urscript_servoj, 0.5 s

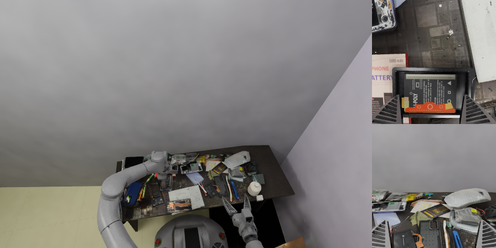R joints -143 3 9 -167 5 -24 7, 363 -246 193, 94 3 -34, 4 -100 0, 119. L joints -25 34 114 -89 -27 44 -54, 572 159 47, 9 0 -100, -99 7 -9, 85. Camera -53 56 1289, 67 -5 -74, -7 -100 0
servoj([-2.4925, 0.0586, 0.1495, -2.9070, 0.0795, -0.4117, 0.1309]) # right
rq_move(3) # right
servoj([-0.4417, 0.5951, 1.9941, -1.5544, -0.4712, 0.7735, -0.9485]) # left
rq_move(75) # left

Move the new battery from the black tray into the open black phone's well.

servoj([-0.4206, 0.5721, 1.9984, -1.5169, -0.4634, 0.7432, -0.9434]) # left
rq_move(72) # left
